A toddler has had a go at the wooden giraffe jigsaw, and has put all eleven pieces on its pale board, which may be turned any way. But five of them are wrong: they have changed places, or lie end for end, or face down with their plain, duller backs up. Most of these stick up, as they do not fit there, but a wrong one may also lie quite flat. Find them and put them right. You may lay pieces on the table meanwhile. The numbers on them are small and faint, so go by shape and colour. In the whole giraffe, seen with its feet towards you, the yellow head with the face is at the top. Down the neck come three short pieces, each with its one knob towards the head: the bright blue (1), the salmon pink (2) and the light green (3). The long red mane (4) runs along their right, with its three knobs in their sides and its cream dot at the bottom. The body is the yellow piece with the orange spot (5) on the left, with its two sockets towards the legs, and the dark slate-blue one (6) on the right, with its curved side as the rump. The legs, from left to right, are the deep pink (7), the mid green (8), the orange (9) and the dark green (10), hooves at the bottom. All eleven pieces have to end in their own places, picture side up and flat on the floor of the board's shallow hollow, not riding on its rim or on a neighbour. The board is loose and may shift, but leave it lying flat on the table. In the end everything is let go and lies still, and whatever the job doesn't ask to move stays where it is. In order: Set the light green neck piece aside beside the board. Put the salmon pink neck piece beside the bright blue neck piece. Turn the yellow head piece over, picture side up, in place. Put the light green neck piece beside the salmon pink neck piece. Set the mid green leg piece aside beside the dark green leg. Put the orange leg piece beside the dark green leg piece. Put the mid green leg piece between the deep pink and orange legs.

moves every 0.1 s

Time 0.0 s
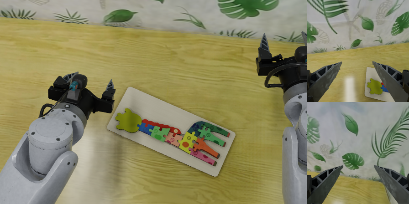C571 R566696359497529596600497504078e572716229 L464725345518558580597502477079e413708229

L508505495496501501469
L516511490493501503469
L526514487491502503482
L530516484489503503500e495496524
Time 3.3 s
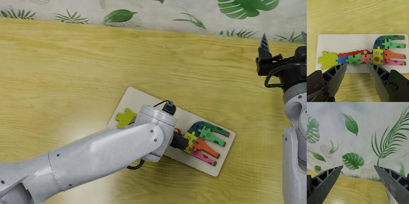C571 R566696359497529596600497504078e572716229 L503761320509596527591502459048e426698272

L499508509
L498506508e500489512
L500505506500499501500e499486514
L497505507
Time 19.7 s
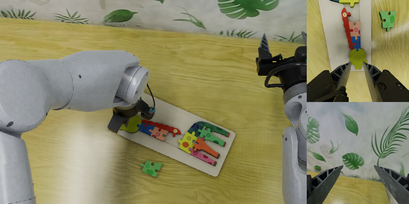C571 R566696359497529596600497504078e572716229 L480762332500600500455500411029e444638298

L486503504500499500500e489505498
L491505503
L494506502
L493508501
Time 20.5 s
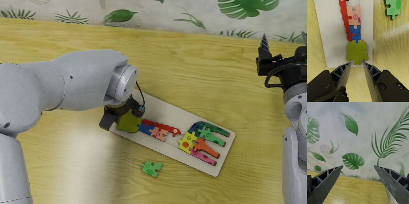C571 R566696359497529596600497504078e572716229 L474766335500600500456500410029e440642298

L497502500
hold
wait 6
L500504500
L500507500500500499500
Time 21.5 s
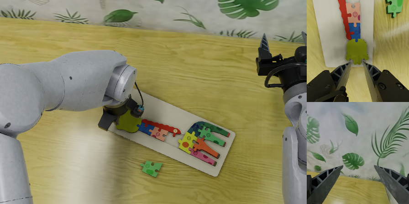C571 R566696359497529596600497504078e572716229 L474766335500600500456500410029e440642298

L500507500
L500505500
L500504500
L500503500
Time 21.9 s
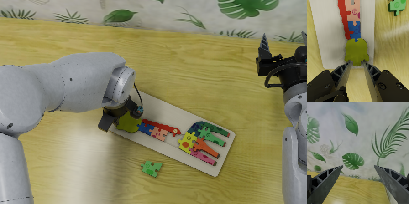C571 R566696359497529596600497504078e572716229 L474769335501600500456501410029e440644298

hold
hold
hold
L501500500500501500483
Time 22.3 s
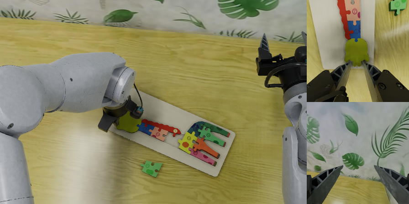C571 R566696359497529596600497504078e572716229 L474769335501600500456501410026e440644298

L501500500500500500483
L500500500500500500490
L500500500500500500493
L500500500500500500493
L500500500500500500493
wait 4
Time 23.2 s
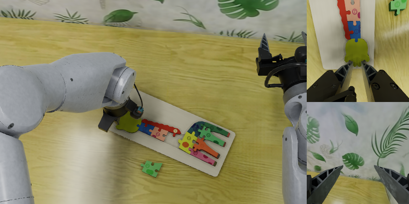C571 R566696359497529596600497504078e572716229 L474769335501600500456501410019e441644298

R500500500500500500483 L500498500
R500500500500500500483 L500495501
R500500500500500500491 L500494501
L500493501
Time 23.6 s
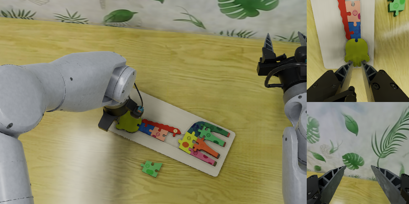C571 R566696359497529596600497504062e572716229 L474768335501600500456501410019e440643298

R495508503498498502500 L500493500
R491516507495497504500 L500492501
R485524510492495507500e503497510 L501484500500501498490
R480527510491494509500e504496512 L501477499501502496490
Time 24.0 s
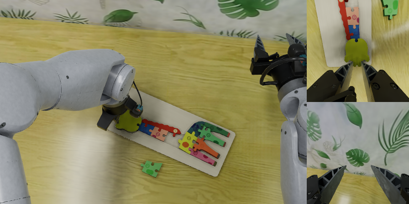C571 R561703361489536593599506510062e572716232 L474763334502600500455501411019e438640297

R486523508493495506500 L500479500501502497490
R485522507493495506500 L501477497502504493504
R480525506491494508500 L502473493503507489490
R482520504492495507500 L499477495503505491493
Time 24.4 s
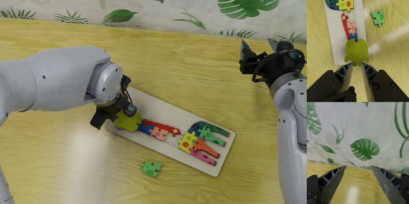C571 R555713364478544587597518516062e572715236 L475754333513599502449509415019e430633293

R480519502492494508500 L500480494504505490493
R475523501491493510500e505496509 L502480492505507488493
R482518501493495507500e508495507 L499485494503505491490
R485518498493495506500 L500486494504505491490e474499483
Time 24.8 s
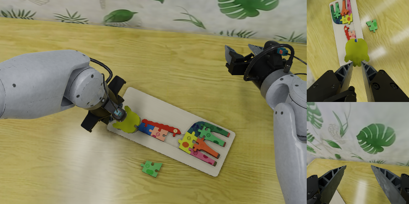C571 R546721364465550579592532521062e573714239 L475748330528596505443521420019e420629288

R478520496491493510500 L502483492506507488490e468500479
R483515497493495507500 L503487493504504490490
R481512495493495507500e506496506 L501487494504505490504
R473515490491492511500e508495506 L502485491506508487500
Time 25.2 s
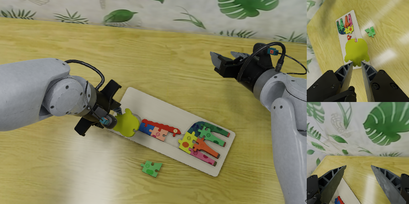C571 R537727362450552570584547525062e573713241 L476743327544590508440535428019e410630281

R487514493493495505500 L499490495504503492490
R486511491493495506500 L500490494505503492490
R476511486491493511500 L503485492508507488504
R472513482489492512500e508495504 L501486489508507486500
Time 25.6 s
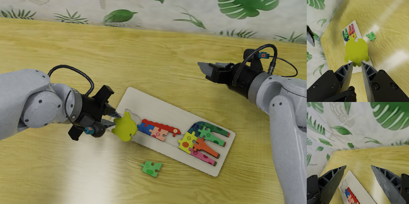C571 R528732357437552558574562526062e574712242 L476738323558581511441551437020e402632274

R471510480489491513500e512494504 L501486490509507485490
R477509478490491511500 L501486489509506486490
R477508475490492511500 L501486489510505486490
R487505485494495506500 L501491494506503491490
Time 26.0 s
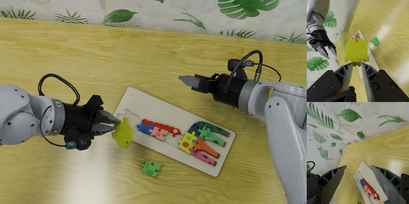C571 R517735348422546543559577525062e578710243 L477733319573566514447569451020e393637264

R489503484494495506500 L500493494505502492490
R482499477492493510500e515493500 L502490492509505489490
R488503483494495506500 L500494493506503492490
R490502482494495506500 L499494494506502492490e492513485
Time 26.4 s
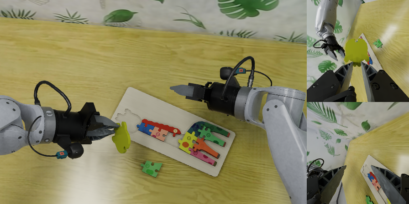C571 R511735342415541534549584522062e581708243 L477730316581557515453578459020e390641260

R484496475492494510500 L501490493509503489490
R489500480494495507500 L500494495506501492490
R490499479495495507500 L500494494506502492490
R486495472493494510500e512494498 L502490493510503489490
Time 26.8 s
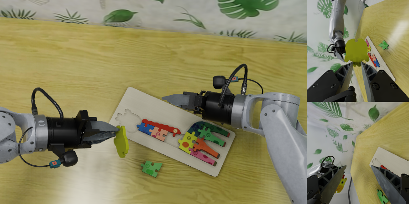C571 R504732332407528523532593517062e584707242 L478726313590541517465589472020e388645255

R489498477494495507500e513493500 L499495494507502492490
R491498477494494506500 L500495494506501493490
R488491473493493509500 L501491494509502490490
R489494476494495508500 L500494494507502492490
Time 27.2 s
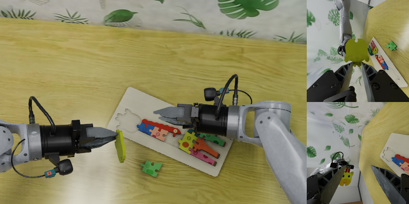C571 R499729322402518513519597511062e587706241 L478723310595527518476596483020e387648254

R490495474494495508500 L499497494507501493490
R488491470493494510500e510495496 L501493493509501491490
R489493473494495508500e510494499 L501496493507501492490
R490494475495495507500 L501497495505501495490
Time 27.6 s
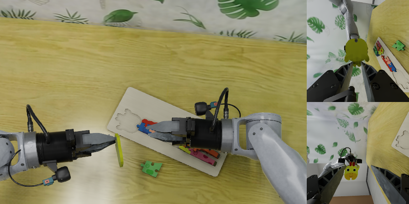C571 R494726312400505505506600504062e590705239 L478721308597513519488599494020e388649256

R490492476496495507500 L501498497504501496490
R490493478496496506500 L501497498504500497490
R491494482496497506500e508493503 L501499498503500498490
R493496487497498504500e511489508 L501497499
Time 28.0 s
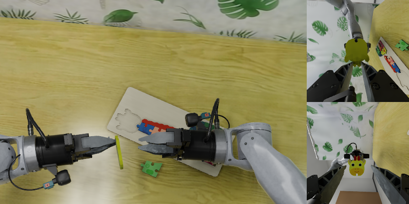C571 R490722304400496500496600499062e591705238 L478720307598509519492600498020e388650257

R495500491499498500500
R495497494500499501500
R494497494
R494498494499499501500e506491510
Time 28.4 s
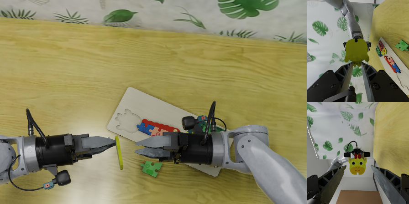C571 R487721302400494499494600497062e593703239 L478720306598508519492600498020e388650257

R493499494499499502500e507489513
R496500496
R496499496499499500500
R497499497
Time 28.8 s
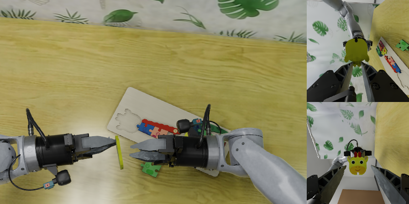C571 R485721300400493498493600496062e594700242 L478720307598508519492600498020e388650257

R498499498e503494507
Re503494507
hold
hold
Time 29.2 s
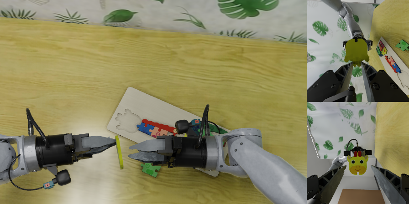C571 R485721299400493498493600496062e595699244 L478720307598508519492600498020e388650257

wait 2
R497499500
R494499499
R492499498
R491498497e500495508
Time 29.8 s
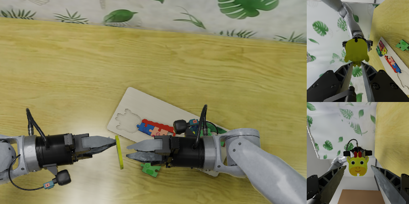C571 R483721299400493498493600496062e594699244 L478720307598508519492600498020e388650257

R494498498e502493509
R496499499
R496500500
R496500499
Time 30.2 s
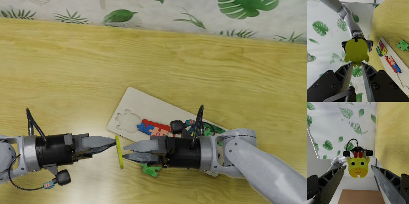C571 R481720299400493498493600496062e595698246 L478720307598508519492600498020e388650257

R496499498
R497500499e501496506
R498500499e501496506
hold
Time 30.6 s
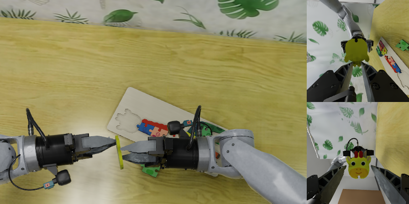C571 R480720299400492498493600496062e595697247 L478720307598508519492600498020e388650257

hold
hold
hold
R500501500501500500480
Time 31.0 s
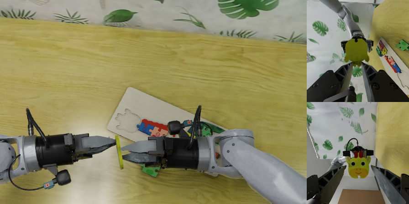C571 R480720299400493498493600496058e595697247 L478720307598508519492600498020e388650257

R500500500501500500480
R500500500500500500489
R500500500500500500493
R500500500500500500493
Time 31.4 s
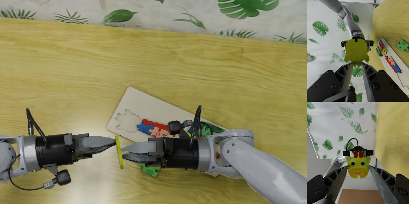C571 R480720299400493498493600496050e595697247 L478720307598508519492600498019e388650257

R500500500500500500493
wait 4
L500501500500500499519
L500501500500500499519
L500501500500500500513
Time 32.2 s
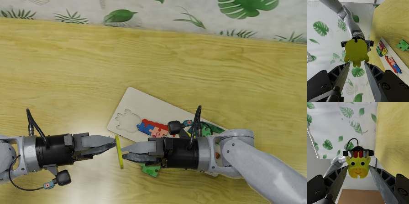C571 R480720299400493498493600497050e595697247 L478720306598508519492600499036e389650257

hold
hold
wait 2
L497499499
L495500499
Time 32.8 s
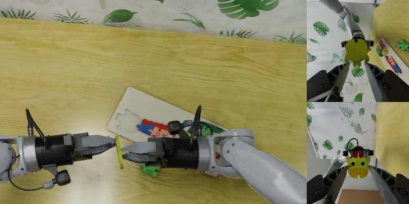C571 R480720299400493498493600497050e595697247 L478720306598507519493600499037e388650256

L485501498497500503500
L476503497494500505500
R500502502502500497490 L471504500491498509500
R499504504505500495490e504491508 L471507501488497512500
